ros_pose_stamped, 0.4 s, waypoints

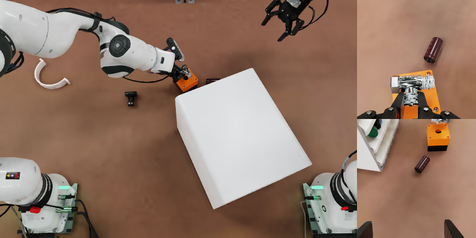R 576 -322 207, -32 48 -82, 84 55 0, 89. L 460 28 117, 24 -51 -82, -91 -42 0, 20. Camera -112 18 1019, 38 2 -93, 0 -100 -2
right_pose: {position: {x: 0.5759, y: -0.3224, z: 0.2070}, orientation: {x: -0.452, y: -0.840, z: -0.143, w: 0.265}}
right_gripper: {position: 0.0890}
left_pose: {position: {x: 0.4599, y: 0.0283, z: 0.1168}, orientation: {x: 0.805, y: -0.513, z: 0.252, w: 0.159}}
left_gripper: {position: 0.0198}

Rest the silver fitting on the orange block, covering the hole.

right_pose: {position: {x: 0.5760, y: -0.3224, z: 0.2070}, orientation: {x: -0.453, y: -0.840, z: -0.143, w: 0.265}}
right_gripper: {position: 0.0894}
left_pose: {position: {x: 0.4601, y: 0.0293, z: 0.1073}, orientation: {x: 0.805, y: -0.512, z: 0.253, w: 0.160}}
left_gripper: {position: 0.0002}
